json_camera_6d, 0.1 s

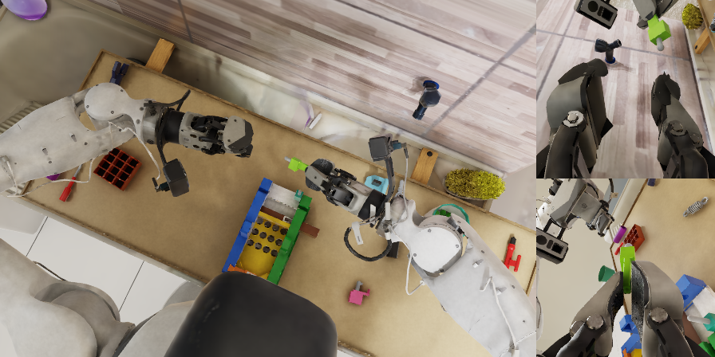R 75 -14 864, -82 -50 27, 40 -17 90, 5. L -39 -61 852, 97 23 -7, -4 41 91, 31. Camera 1060, 0 -21 -98
{"right": {"position": [0.075, -0.014, 0.864], "rotation": [0.402, -0.852, -0.334, 0.397, -0.166, 0.903], "gripper": 0.005}, "left": {"position": [-0.039, -0.061, 0.852], "rotation": [-0.239, 0.881, -0.408, -0.037, 0.412, 0.911], "gripper": 0.031}}

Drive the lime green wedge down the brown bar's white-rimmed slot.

{"right": {"position": [0.055, -0.004, 0.869], "rotation": [0.421, -0.885, -0.199, 0.296, -0.074, 0.952], "gripper": 0.000}, "left": {"position": [-0.063, -0.042, 0.867], "rotation": [-0.318, 0.900, -0.300, -0.018, 0.310, 0.950], "gripper": 0.031}}
